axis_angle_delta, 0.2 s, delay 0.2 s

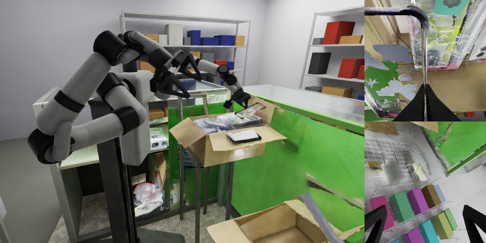R 325 -248 400, 79 3 -62, 28 88 40, 89. L 568 355 182, 47 33 -81, -48 87 8, 2. Base. Camera 391 -791 492, -16 92 -34, 98 17 0

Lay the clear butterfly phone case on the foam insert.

left position: -0.7 -6.6 1.1; rotation: 0.05 0.99 -0.13 5.5; gripper: 0.0
base: 0.0 0.0 0.0
